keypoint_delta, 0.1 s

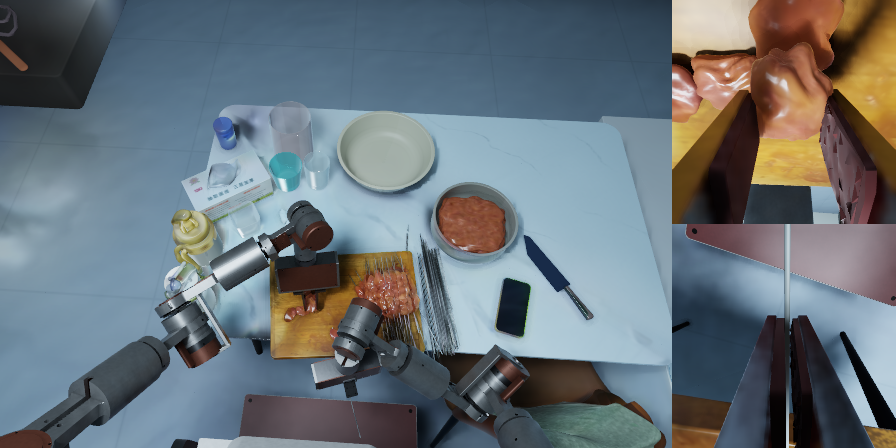R 24 1217 226, 0 100 0, -97 0 -25, 2. L -65 1196 409, 4 92 -38, 99 1 12, 23. Camera 1258, 0 88 47, 100 0 0

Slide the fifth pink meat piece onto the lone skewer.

R500500500496500499505500501 L533503481507499505517500497
